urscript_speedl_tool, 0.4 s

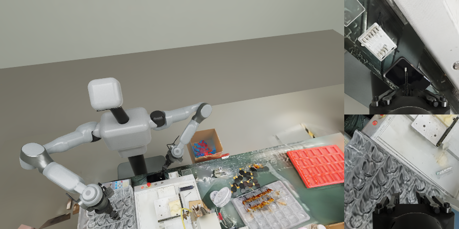R -312 1186 232, 18 98 -9, 76 -20 -62, 38. L -78 1449 609, -38 91 -17, -41 -33 -85, 5. Camera 1547, 0 77 64, 100 0 0

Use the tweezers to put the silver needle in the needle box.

speedl(in_tool([0.000, 0.000, 0.000, 0.00, 0.00, 0.00]), a=5) # right
rq_move(141) # right
speedl(in_tool([-0.032, -0.093, 0.004, -0.64, 0.29, 0.14]), a=5) # left
rq_move(244) # left
